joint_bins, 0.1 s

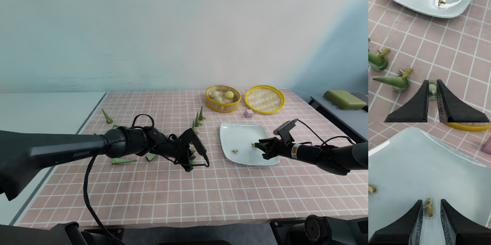R joints -27 93 -23 -73 -41 23, 314 -303 46, 69 33 -64, 51 -86 10, 22. L joints -38 92 -45 -62 22 86, 250 11 75, 20 -57 -79, -94 -34 1, 9. Camera 10 49 515, 69 -3 -72, -4 -100 0

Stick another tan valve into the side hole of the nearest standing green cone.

128 128 128 128 127 128 58 128 128 128 128 128 128 0
